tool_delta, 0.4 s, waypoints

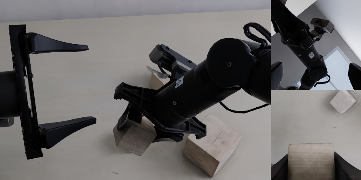R 3 503 286, -56 82 5, 82 57 -12, 49. L -73 363 271, 92 23 32, -10 -66 75, 90. Camera 686, 0 81 59, 100 0 0

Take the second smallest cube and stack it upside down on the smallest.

R537519532480516446456 L509505502502500470501
